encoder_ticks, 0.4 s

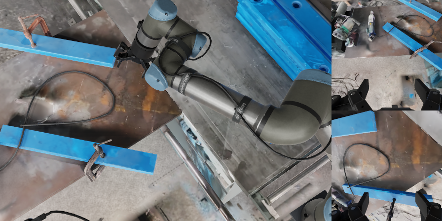R joints -64 -131 -54 -71 111 75, 758 -40 249, 5 40 -91, -71 -63 -32, 87. L joints -45 -53 -110 -85 73 41, 373 437 434, 49 3 -87, 0 -100 -3, 88. Camera 113 208 1520, 33 -20 -92, -52 -86 0
1324,557,1439,1239,3315,2901,87,1533,1446,798,1086,2874,2513,88

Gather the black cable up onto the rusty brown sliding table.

done
